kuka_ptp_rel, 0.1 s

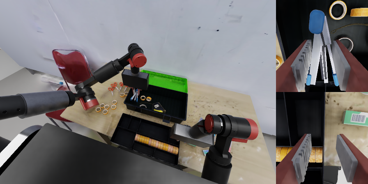R joints 116 -117 -106 -107 -25 130 8, 318 -131 83, 14 0 -99, 0 -100 0, 29. L joints -137 -98 139 -79 -33 114 -56, 513 166 111, 0 -1 -100, 0 -100 1, 22. Torso joints 425. Base. Head 18 52. Camera 106 18 660, 59 20 -78, 30 -95 -1

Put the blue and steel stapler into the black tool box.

R: GRIP(28.4)
L: PTP_REL {A1 0.55, A2 0.15, A3 0.27, A4 0.30, A5 0.34, A6 -0.77, A7 0.23}
L: GRIP(0.0)
